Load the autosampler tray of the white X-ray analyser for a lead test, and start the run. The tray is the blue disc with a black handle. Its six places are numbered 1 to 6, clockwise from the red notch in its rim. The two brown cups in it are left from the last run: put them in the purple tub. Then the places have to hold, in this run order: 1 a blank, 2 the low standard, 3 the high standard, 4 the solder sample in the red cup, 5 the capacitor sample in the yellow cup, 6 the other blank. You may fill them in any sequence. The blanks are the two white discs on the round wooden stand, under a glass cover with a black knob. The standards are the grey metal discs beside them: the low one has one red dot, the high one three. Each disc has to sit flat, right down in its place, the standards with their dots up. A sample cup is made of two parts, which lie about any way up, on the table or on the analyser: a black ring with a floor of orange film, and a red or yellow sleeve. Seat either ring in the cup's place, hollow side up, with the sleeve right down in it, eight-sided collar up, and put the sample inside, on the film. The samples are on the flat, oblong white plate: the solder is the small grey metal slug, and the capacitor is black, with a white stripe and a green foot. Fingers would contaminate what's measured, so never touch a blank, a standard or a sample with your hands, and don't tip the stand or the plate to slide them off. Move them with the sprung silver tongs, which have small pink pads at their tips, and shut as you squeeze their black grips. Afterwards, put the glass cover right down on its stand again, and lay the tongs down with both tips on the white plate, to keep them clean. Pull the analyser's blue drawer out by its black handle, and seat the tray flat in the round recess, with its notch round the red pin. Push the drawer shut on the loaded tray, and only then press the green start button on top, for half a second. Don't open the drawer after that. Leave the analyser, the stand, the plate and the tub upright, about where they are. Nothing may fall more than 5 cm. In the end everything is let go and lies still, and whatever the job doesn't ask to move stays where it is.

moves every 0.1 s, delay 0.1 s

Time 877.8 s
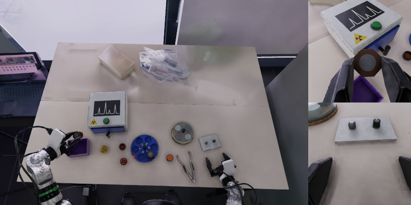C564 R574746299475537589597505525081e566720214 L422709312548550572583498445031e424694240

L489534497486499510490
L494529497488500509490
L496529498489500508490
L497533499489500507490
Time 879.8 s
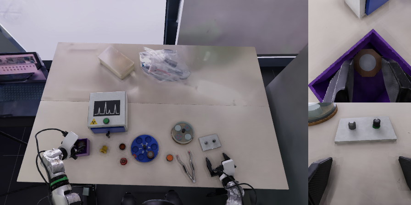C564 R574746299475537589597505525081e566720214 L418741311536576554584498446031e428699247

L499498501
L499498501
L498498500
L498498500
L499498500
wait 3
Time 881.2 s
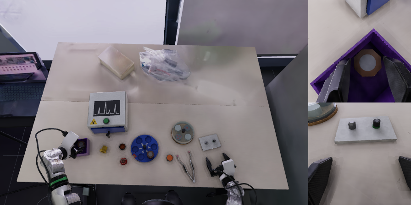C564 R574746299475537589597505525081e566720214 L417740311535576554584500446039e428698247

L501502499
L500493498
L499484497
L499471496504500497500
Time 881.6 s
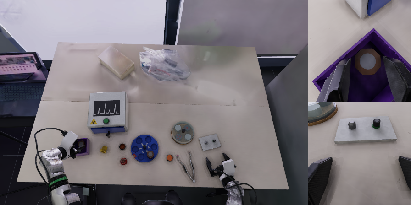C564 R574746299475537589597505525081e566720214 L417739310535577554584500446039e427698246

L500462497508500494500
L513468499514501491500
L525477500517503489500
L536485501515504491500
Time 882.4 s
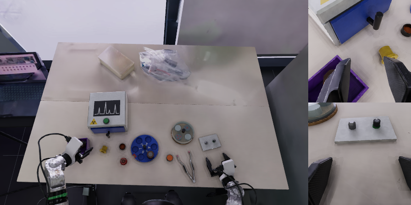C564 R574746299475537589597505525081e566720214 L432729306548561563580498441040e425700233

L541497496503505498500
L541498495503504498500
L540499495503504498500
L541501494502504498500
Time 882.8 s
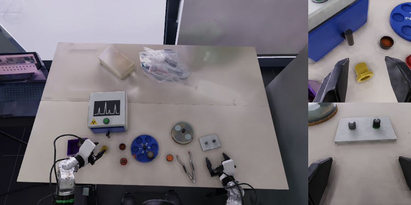C564 R574746299475537589597505525081e566720214 L447728304553557562577499436043e427704230

L541502493502505498500
L542504492501505498500
L542503493501505498500
L542503493501504498500
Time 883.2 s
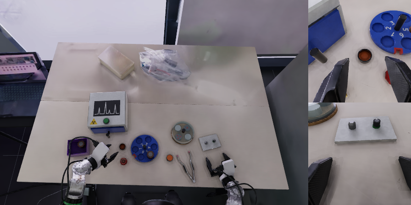C564 R574746299475537589597505525081e566720214 L461728302558555561573500431043e429707230

L543504492501504497500
L542505492501505497500
L543505492501505498500
L542505492501505498500
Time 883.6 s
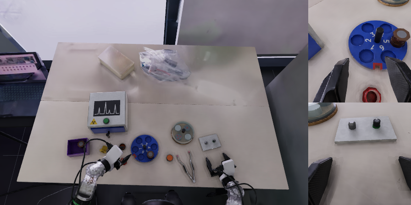C564 R574746299475537589597505525081e566720214 L475729300562552559569500427043e432712232

L539505492500505498500
L528504494500504499500
L523506496
L521508498500502499500
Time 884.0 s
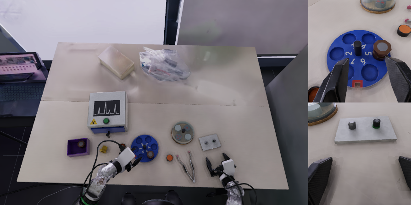C564 R574746299475537589597505525081e566720214 L487730298566551556565500424043e435715235

L520508499
L515507500
L512506500e502501503
L510505500501501499500e501500503
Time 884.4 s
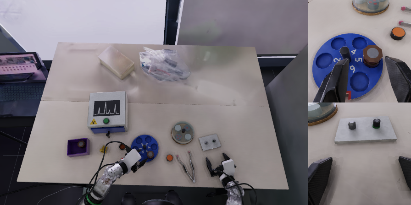C564 R574746299475537589597505525081e566720214 L492732297567550555564500423043e438717236

L512504499
L512503500
L511503501
L509503501
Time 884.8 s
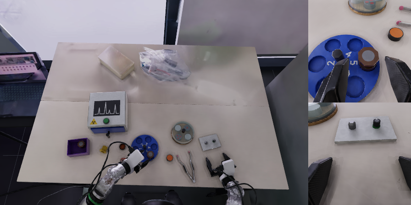C564 R574746299475537589597505525081e566720214 L495734297568550554562499422043e438717237

L506502501
L504501501
L503500501
L502500501
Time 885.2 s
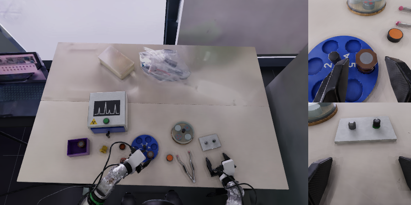C564 R574746299475537589597505525081e566720214 L496734297568550554562499422043e439718238

L502500501
L502500501
L502500500
hold
hold
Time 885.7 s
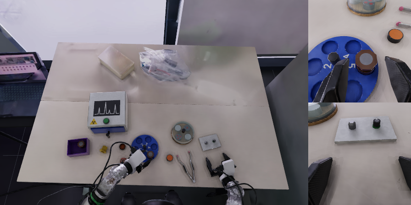C564 R574746299475537589597505525081e566720214 L497735297568550554563499422043e439718238

hold
L503504502500502500500
L504509504
L504512504
L503508502
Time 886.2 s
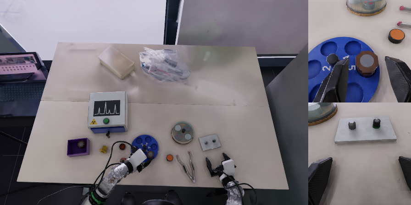C564 R574746299475537589597505525081e566720214 L498736298569549554562500421043e439719238

L503505502500502500500
L503506502
L504507502
L503508502
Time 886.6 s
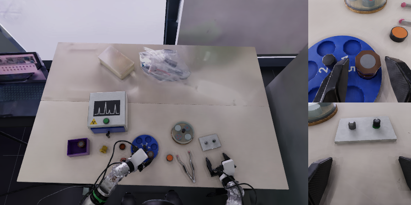C564 R574746299475537589597505525081e566720214 L499739298569549553561500421043e440719239

L504507503
L503505502
L502502501
hold
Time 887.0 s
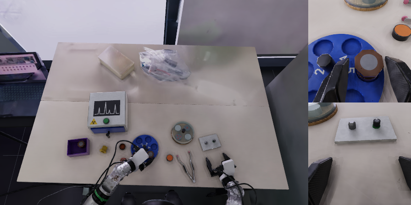C564 R574746299475537589597505525081e566720214 L500741299569550553561500421043e441720239

L500500500500500500460
L500499500500500500460
L500499500500500500471
L500500500500500500471
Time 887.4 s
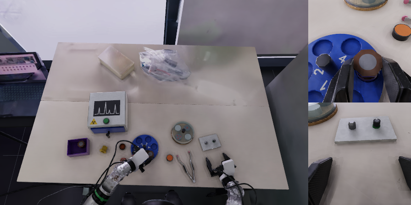C564 R574746299475537589597505525081e566719214 L500741299569550553561500420030e441720239

L500500500500500500471
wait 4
R498492500500499500500 L501497501
R497484500500498499500 L501495501
R489481500499492497500 L501490501
R482481501499486495500 L501487502
R476486500497482494492 L501480501
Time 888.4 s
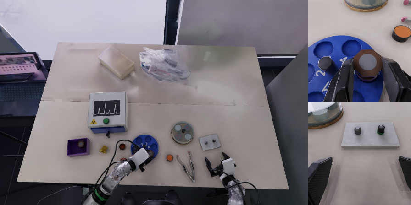C564 R571742298470539587595503531081e568718214 L500739300569550552560501420030e441719240

R471490499497481495492 L500476500500500498490
R472492499497481495492 L495468499503499494490
R473493499497481495500 L490463499507498490490
R481495499498486496500 L490470500506498491490
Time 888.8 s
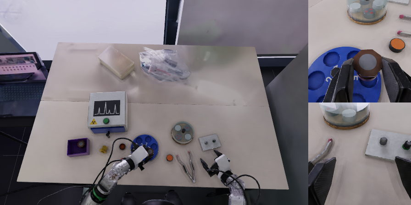C564 R562739298454545576585499552071e573715217 L499731300570546554561500421030e441719241

R484497499498489496500 L480479502505496494490
R485497499499489496500 L469488502503493496490
R483496500499487495500 L460490502503491497490
R489497500499491496500 L473490503503494498490
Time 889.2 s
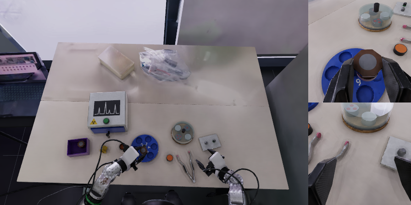C564 R556738298445550567576498565070e576713220 L491725300569539561567499426030e438718236

R489497500499491496492 L472491504502494499490
R487497500499490496492 L466495503501492499490e489488484
R484496500499487495500 L457497503500490499490e488487479
R489498500499491497500 L471495503501493499490
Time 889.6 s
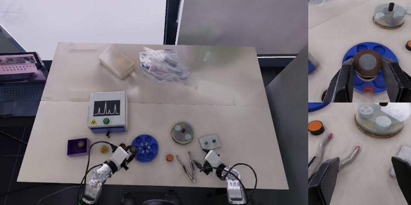C564 R551737297439553558567496574063e578711223 L479724301563538568573500432030e435715229

R489498500499491497500 L471494504502493499490
R487497500498490496500 L465496503501492499490
R485497500498488495500 L456497503500490499490
R490498500499492496500 L469496503501493500490
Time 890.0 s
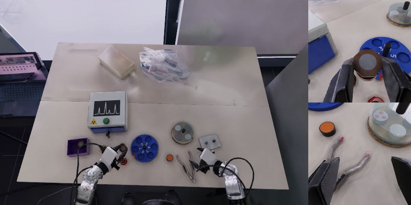C564 R546737297434557549557496582063e580710228 L469723302557537573579499439030e433713225

R489498500499491497493 L468496503501493500490
R487497500499490496493 L464496502500492500490
R485496501499488495500 L454497503500490500490
R491498500499492496500 L468496502500493500490
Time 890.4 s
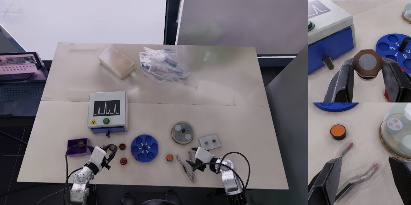C564 R541736297431561539546496589056e580708233 L457722303550537578584499446030e433711222

R491498500499491496495 L467496502501492500490
R489498500499490496500 L462496502501491501490
R486497501499488495500 L454497502500489501490
R491499501499492496500 L466497502500492501490
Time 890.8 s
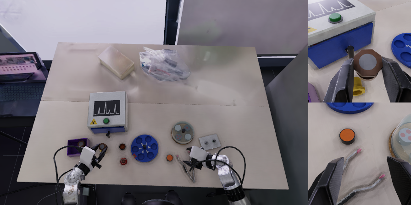C564 R536735296429564528534496594052e581707238 L446722304543536582589498454030e432710221

R492499501499492496500 L465497501500492501490
R490498501498491495500 L461496501501491502490
R487497502499489494500 L453495502501490502490
R492499502499493496500 L466496501501493502490
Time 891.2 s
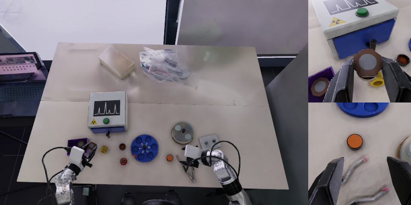C564 R531735296429568518522498598052e580705244 L435722305535537586593498463030e431709221

R492499502499493495491 L465496501500492501490
R489498502499491495491 L461496501500491501490
R486497502499488494495 L453495502500489502490
R492499502499493496500 L465495501500492502490
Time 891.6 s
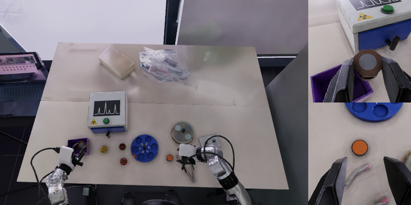C564 R527734296431572508510499599044e578704250 L423722306527537589596497472030e430707223

R491501502499492492500 L466502500495492503490
R490501503499491489500 L466507500491492503490
R491500503500493490500 L471508499491494503490
R497506502500497492500 L484515498493497501490
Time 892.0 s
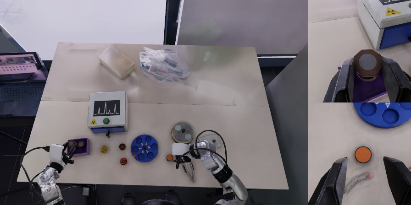C564 R523735295438578498499501600043e576702257 L412723307518543588598499480030e428705226

R499508503501500494500 L492518497496498501490
R498506505502500495500 L495517499
R499504506503500495500e498494506 L496515499
R499502506503500496500e499494506 L496511500499500502490
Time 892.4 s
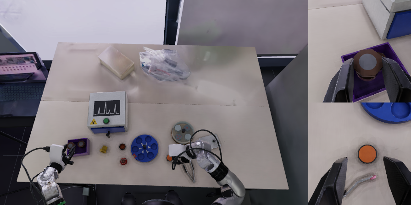C564 R523739294444583495497504600043e574701259 L410729307517547586598498482030e428705228

R499502505502500497500 L496508500
R498501505 L496507499
R498499506503500498500 L496506499
R498499507503501498500 L496506499499499501490
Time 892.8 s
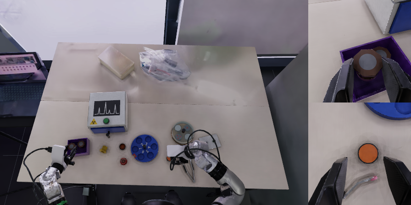C564 R523741294448585494497505600043e574701260 L410733307517549586598498482030e429707228

R498499507503501498500 L496506499
R498498507503500499500 L496503499
R499496507504500499500 L496501499
R499495508504500500500 L496498500
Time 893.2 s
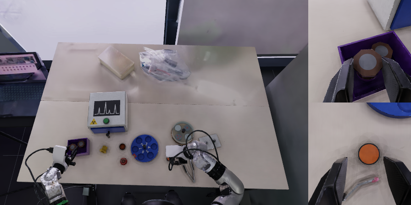C564 R522742294450586494497505600043e573701261 L410736307517550585598498482030e429707228

R499494507504500500500 L496498500
R499495507503500500500 L496498499
R499496506 L496497499
R500497504 L497497500
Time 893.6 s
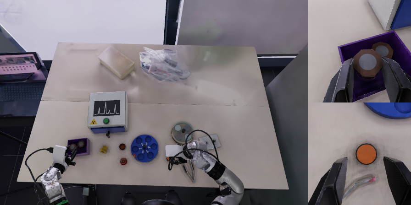C564 R522741295450587496497503600043e573701261 L410736307517549585598498482030e429707229

R500498503 L497497500
R500498502 L498498500
L498498500
hold
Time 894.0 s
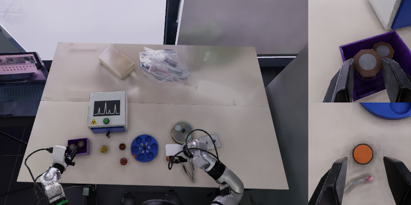C564 R522741296450587497497502600043e573700261 L410736307516550585598499482030e429707228

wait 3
R498505498
R496508497
R496510497
R497510497
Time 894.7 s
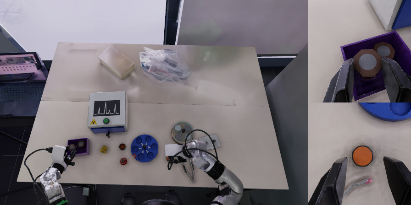C564 R521742296450586498497501600043e572701261 L409735306516550585598499482030e429707228

R498511497
R498511497
R498511497
R498509498
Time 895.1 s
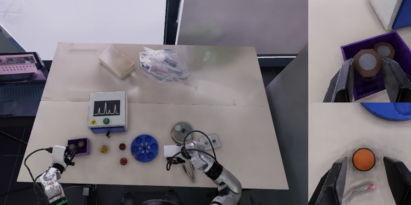C564 R520745295450586498498501600043e572702261 L409735306516550585598499482031e429707228

R499506498
R500504498
R500503497499500500460
R500503497499500500460
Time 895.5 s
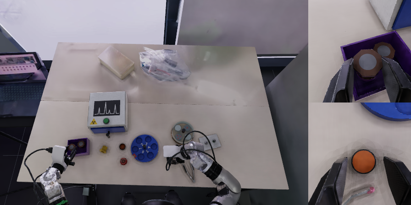C564 R520746296450586498498501600036e571703261 L409735306516550585598499482031e429707228

R500503497499500500472
R500503497499500500472
R500503498499500500472
R500502498
R501503498
R500503498
R500502498
R501502498
R501502498
R501502498
R501502498
R501494498499500501490 L500500500500500500514
R500486498499500503490 L500500500500500500509
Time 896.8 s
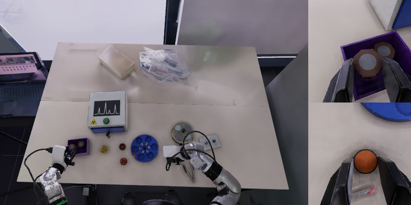C564 R520746295449586498497501600029e571703261 L409735306516550585598499482031e429707228

R500481499499500510490 L500491498500500500506
R498478501500500517490 L500482496
R497479502502500521490 L512475494499504493500
R495479504504500523490 L523472494497507487500
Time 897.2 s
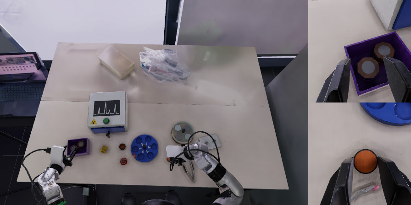C564 R520742294439579496498503600029e573704258 L409732305515551585598500483039e428705227

R493478504507499523490 L533478494496510482504
R492477503510499522490 L537485494495511481500
R489475502514499521490 L539491494495511480500
R488475502516500520490 L538493494494511480500
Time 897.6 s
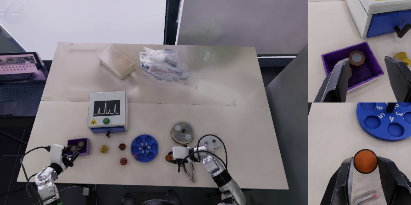C564 R518737294421562501498497600029e575708251 L418725303533551580594481473042e426701227

R487474500517500519490 L539494494494511479500
R487474500518500519490 L539495494494512480500
R487474499518500518490 L540497494493512480500
R487474498519500517490 L539497494493512480500
